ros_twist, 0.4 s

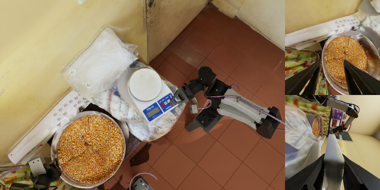R 169 -127 284, 20 98 -5, -15 8 99, 34. L 360 435 239, 53 -36 -77, -40 -90 14, 54. Camera 91 108 1303, 18 -16 -97, -70 -71 -2

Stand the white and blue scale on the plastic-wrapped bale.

right_twist: {linear: {x: 0.004, y: 0.013, z: -0.091}, angular: {x: -0.03, y: -0.03, z: -0.06}}
right_gripper: {position: 0.000}
left_twist: {linear: {x: 0.000, y: 0.000, z: 0.000}, angular: {x: 0.00, y: 0.00, z: 0.00}}
left_gripper: {position: 0.054}
